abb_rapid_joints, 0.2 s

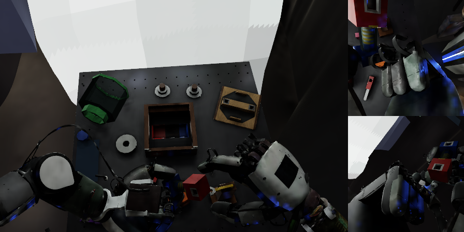R joints -61 -51 30 4 83 -63, 309 -39 176, -11 98 -19, -76 -21 -62, 59, tips 39 113 69, 42 29 76, 23 74 2, 36 73 -13, 47 71 -29. L joints 26 -54 55 131 -60 103, 335 24 119, 61 -69 -38, -71 -26 -66, 32, tips 34 -100 77, 32 -40 80, 25 -73 17, 41 -70 5, 56 -67 -8. Camera 160 47 690, 50 -6 -86, -13 -99 0
T_ROB_R: MoveAbsJ [-60.5,-51.1,30.4,3.5,82.6,-62.8], vmax, fine, tool0;
T_ROB_R: g_MoveTo 58.5;
T_ROB_R: Set_thumb [38.6,112.5,68.6];
T_ROB_R: Set_index [41.7,29.1,75.9];
T_ROB_R: Set_middle [22.7,74.2,1.9];
T_ROB_R: Set_ring [35.9,73.0,-12.9];
T_ROB_R: Set_little [47.2,70.9,-29.1];
T_ROB_L: MoveAbsJ [25.7,-53.7,55.0,131.0,-60.5,103.5], vmax, fine, tool0;
T_ROB_L: g_MoveTo 31.9;
T_ROB_L: Set_thumb [34.3,-100.1,77.1];
T_ROB_L: Set_index [32.0,-39.8,79.7];
T_ROB_L: Set_middle [25.5,-73.2,16.8];
T_ROB_L: Set_ring [40.7,-69.8,4.8];
T_ROB_L: Set_little [56.3,-66.6,-7.7];

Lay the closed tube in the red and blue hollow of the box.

T_ROB_R: MoveAbsJ [-62.0,-43.7,28.7,-0.1,84.5,-55.0], vmax, fine, tool0;
T_ROB_R: g_MoveTo 65.4;
T_ROB_R: Set_thumb [38.7,112.0,68.6];
T_ROB_R: Set_index [41.7,29.5,75.8];
T_ROB_L: g_MoveTo 0.0;
T_ROB_L: Set_thumb [34.9,-100.2,76.6];
T_ROB_L: Set_index [31.9,-39.4,79.8];
